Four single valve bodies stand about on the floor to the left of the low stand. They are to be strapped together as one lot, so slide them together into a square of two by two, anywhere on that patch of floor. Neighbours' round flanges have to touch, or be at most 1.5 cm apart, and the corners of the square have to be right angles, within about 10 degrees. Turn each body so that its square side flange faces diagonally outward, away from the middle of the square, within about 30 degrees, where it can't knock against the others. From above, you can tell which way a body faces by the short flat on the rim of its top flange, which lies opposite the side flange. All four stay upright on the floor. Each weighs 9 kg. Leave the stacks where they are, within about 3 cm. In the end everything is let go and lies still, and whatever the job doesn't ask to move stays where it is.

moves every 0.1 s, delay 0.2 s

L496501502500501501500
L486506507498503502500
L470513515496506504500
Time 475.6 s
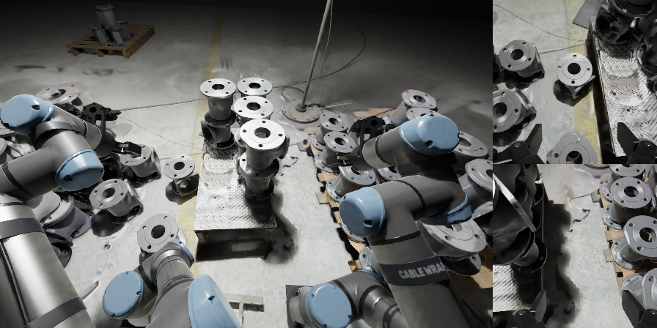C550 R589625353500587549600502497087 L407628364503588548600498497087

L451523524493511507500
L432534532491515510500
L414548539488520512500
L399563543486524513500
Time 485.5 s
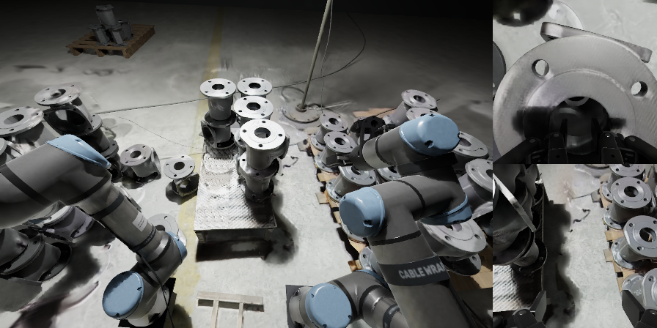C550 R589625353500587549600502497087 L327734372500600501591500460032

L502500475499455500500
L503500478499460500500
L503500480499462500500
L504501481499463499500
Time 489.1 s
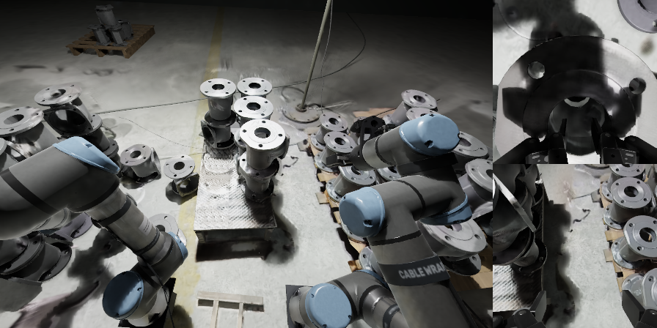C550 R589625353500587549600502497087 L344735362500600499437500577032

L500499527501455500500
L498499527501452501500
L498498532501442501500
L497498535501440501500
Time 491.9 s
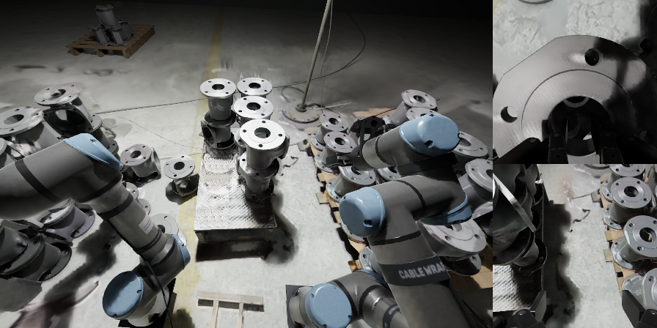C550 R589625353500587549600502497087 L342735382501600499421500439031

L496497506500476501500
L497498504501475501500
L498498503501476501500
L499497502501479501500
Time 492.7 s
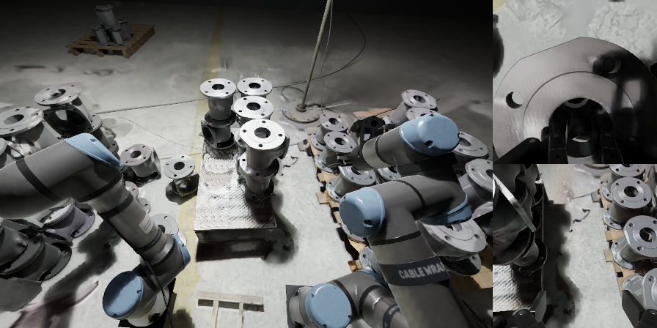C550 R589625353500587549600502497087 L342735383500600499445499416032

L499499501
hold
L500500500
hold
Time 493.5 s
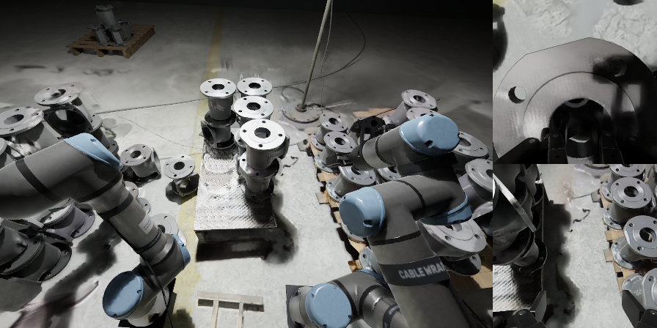C550 R589625353500587549600502497087 L342735382500600500451500413032

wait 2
L503498500500509500500
L507498499500517500500
L507493499499525500474
L507488499499531500474
L505477499499533500474
L503468499500535500490
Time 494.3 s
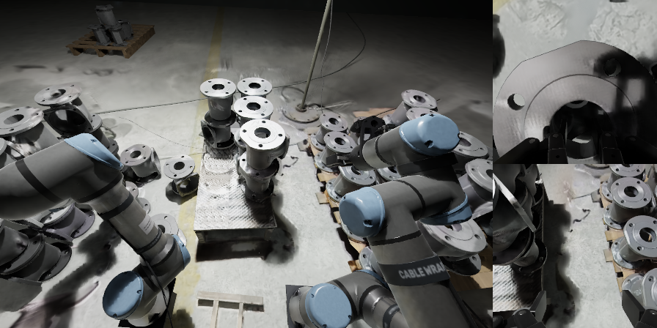C550 R589625353500587549600502497087 L343734382500600500442500419032

L501464500500535500485
L500463500500535500500
L500472500500527500500
L500481500500519500500
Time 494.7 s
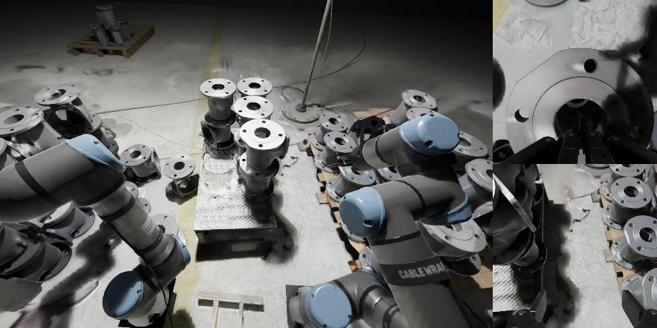C550 R589625353500587549600502497087 L344728382500600499421500438006

L500489501500511500500
L500495501500505500500
L500497501
hold
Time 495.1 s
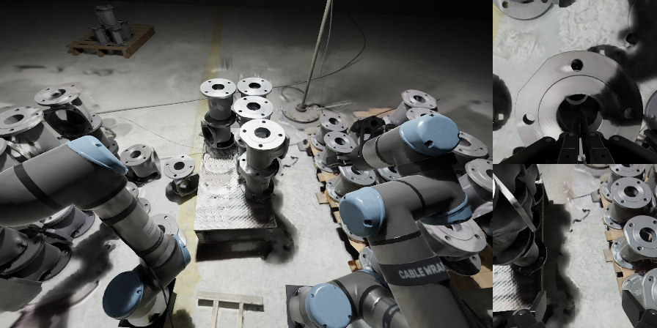C550 R589625353500587549600502497087 L344723382500600499411500454006

hold
hold
hold
hold
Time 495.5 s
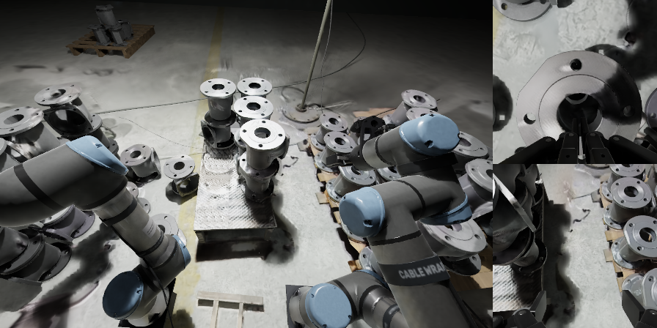C550 R589625353500587549600502497087 L344722382500600500411500455006

L500501500500501500500
L502500498500503500500
L505499497500506500500
L509498495500509500500
L513496492500513500500
L517495490500517500500
L521494488500521500500
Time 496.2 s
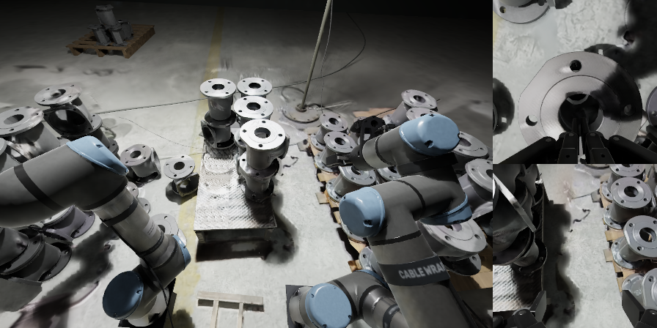C550 R589625353500587549600502497087 L345721382500600500409500459006

L525493486500525500500
L528492484500529500500
L531492482500532500500
L534492480500535500500
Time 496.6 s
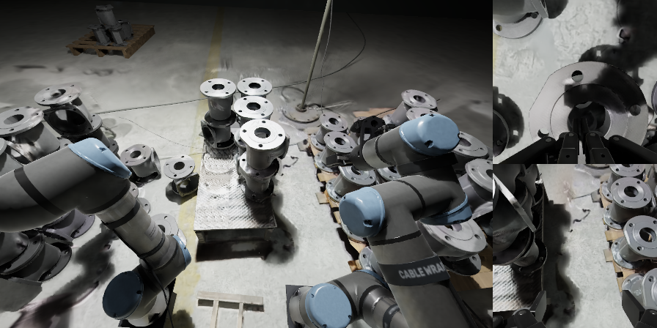C550 R589625353500587549600502497087 L349720379500600500403500475006

L536492478500538500500
L539493477500541500500
L540493475500543500500
L542494474500544500500
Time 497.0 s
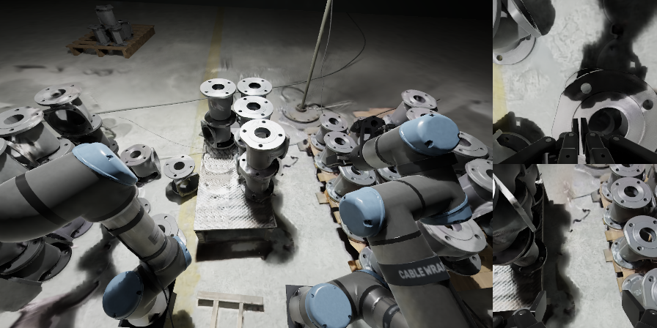C550 R589625353500587549600502497087 L357718374500600500400500503006

L543495472500546500500
L545496471500547500500
L545498469500548500500
L546499468500549500500
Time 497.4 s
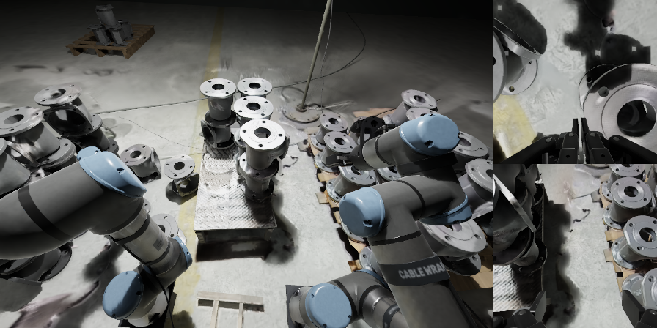C550 R589625353500587549600502497087 L366716368500600500408500539006

L546501467499549500500
L545502467499549500500
L545504467499549500500
L543505467499548500500
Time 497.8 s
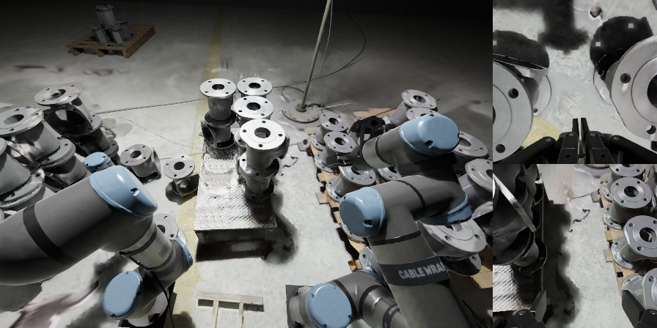C550 R589625353500587549600502497087 L377715361500600500431500572006

L542507467500547500500
L541508467500546499500
L539509468500545499500
L538510469500544499500
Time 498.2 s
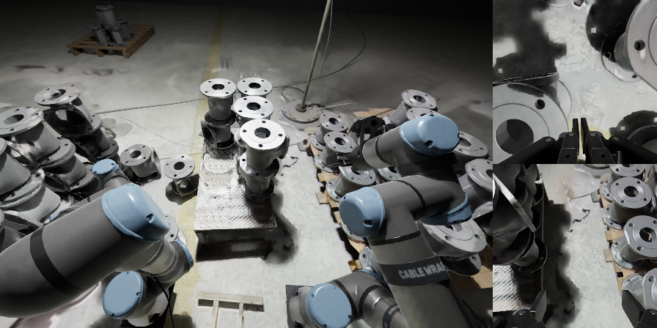C550 R589625353500587549600502497087 L387716353499600500465500594006

L536510470500542500500
L534511472500540500500
L531511473500537500500
L528511475499534500500
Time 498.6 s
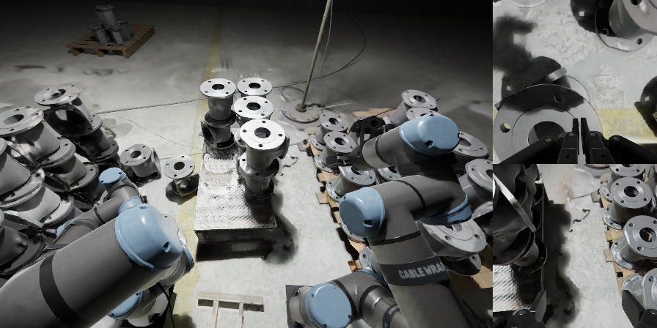C550 R589625353500587549600502497087 L396718345500600500501500600006

L525511477499531500500
L522510480499528500500
L519509482499524500500
L516508485500520500500
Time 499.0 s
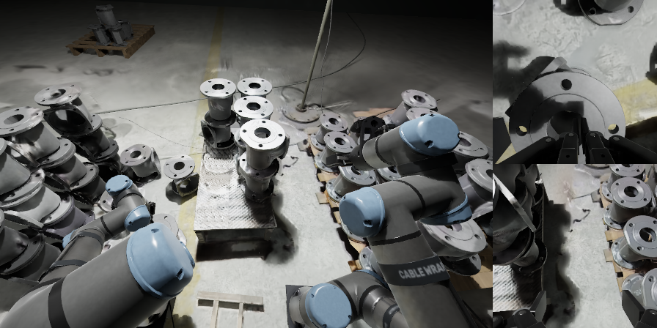C550 R589625353500587549600502497087 L403720340500600500530500595006

L513507487500516500500
L510505490500511500500
L507504494500507500500
L504503496500504500500
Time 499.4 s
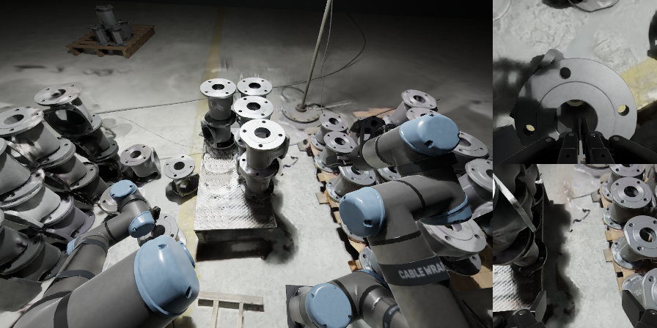C550 R589625353500587549600502497087 L406722336500600500547500588006

L503502498
L501502498
hold
hold
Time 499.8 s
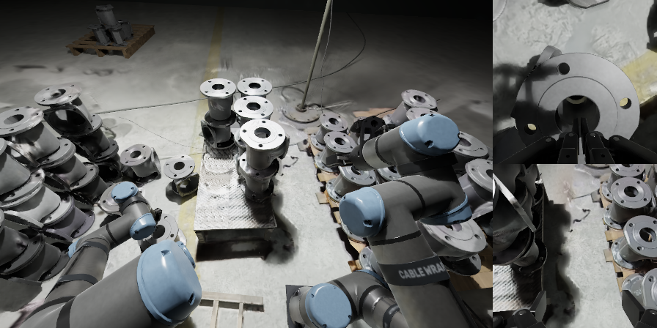C550 R589625353500587549600502497087 L408722335500600500551500586006

hold
hold
hold
hold
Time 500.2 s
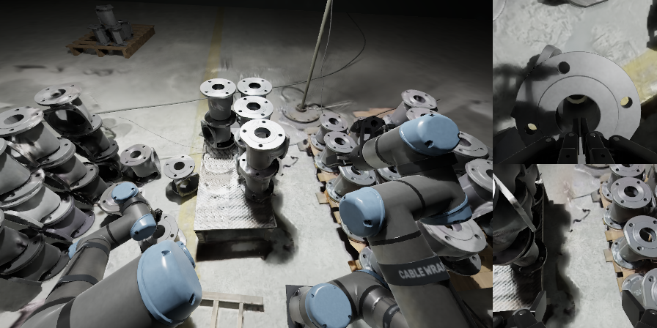C550 R589625353500587549600502497087 L408723334500600500551500586006

L500502500500508500500
L500505500500516500500
L500508500500523500500
L500510499499528499500
L501511499499531499500
L501512499499533500500
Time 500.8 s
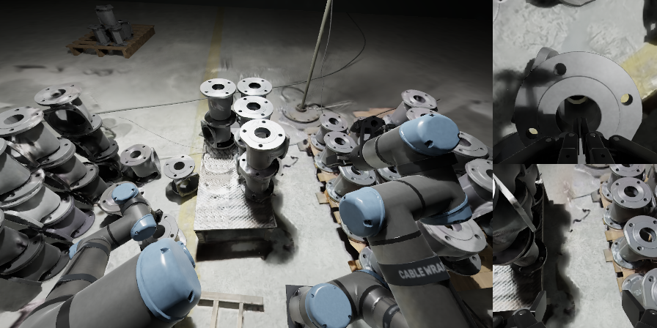C550 R589625353500587549600502497087 L408724334500600500560500580006

L501513499500532500500
L500513499500530500500
L500512499500525500500
L500511499500523500500
